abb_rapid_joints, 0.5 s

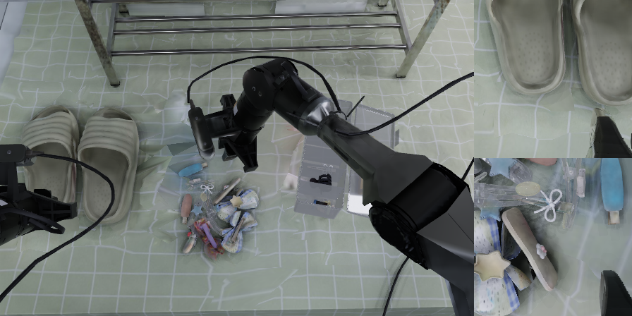R joints 38 134 -120 15 68 -74, 376 66 69, 3 30 -95, 94 30 13, 17. L joints 21 56 -39 -16 48 24, 237 336 168, 51 0 -86, 2 -100 1, 20. Camera 9 49 761, 45 0 -89, -1 -100 0
T_ROB_R: MoveAbsJ [37.5,134.2,-119.7,15.2,68.2,-74.2], vmax, fine, tool0;
T_ROB_R: g_MoveTo 16.9;
T_ROB_L: MoveAbsJ [20.6,55.5,-39.0,-16.1,48.5,23.6], vmax, fine, tool0;
T_ROB_L: g_MoveTo 20.2;

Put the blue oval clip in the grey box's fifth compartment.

T_ROB_R: MoveAbsJ [39.6,137.6,-123.9,14.9,67.2,-72.7], vmax, fine, tool0;
T_ROB_R: g_MoveTo 18.3;
T_ROB_L: g_MoveTo 19.4;
